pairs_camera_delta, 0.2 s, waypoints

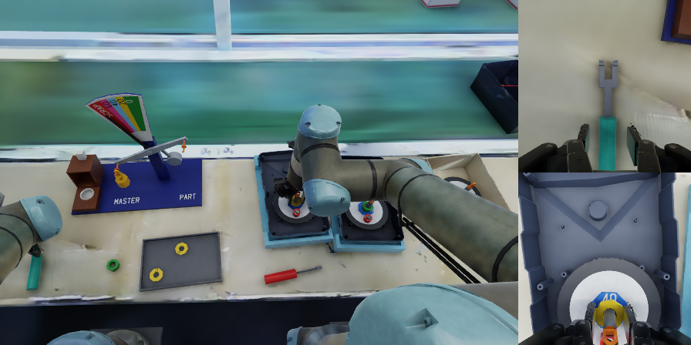R 100 72 824, -4 52 85, 100 1 3, 32. L -558 196 734, -3 53 85, 98 -17 14, 43. Camera 799, 4 -53 -85

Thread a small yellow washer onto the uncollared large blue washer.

R: position x=+0 y=+2 z=+3 rotation rx=+0.0 ry=+0.1 rz=+0.0 grip=+14 | L: position x=+0 y=+0 z=+0 rotation rx=-0.1 ry=+0.0 rz=+0.0 grip=-1
